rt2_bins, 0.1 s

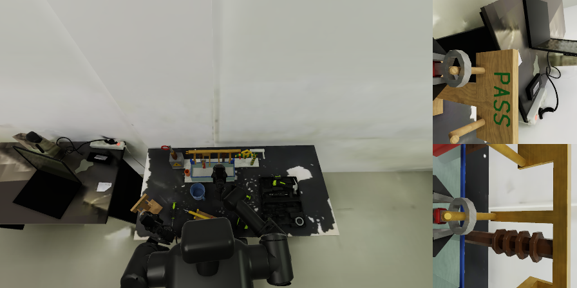R 502 -72 106, 86 -3 -50, -4 -100 0, 31. L 237 358 120, 54 67 -50, 78 -63 0, 19. Camera 44 -28 1300, 46 -3 -89, -6 -100 0

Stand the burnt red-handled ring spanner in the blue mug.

0 128 128 128 128 128 128 179 129 130 127 128 128 128 255
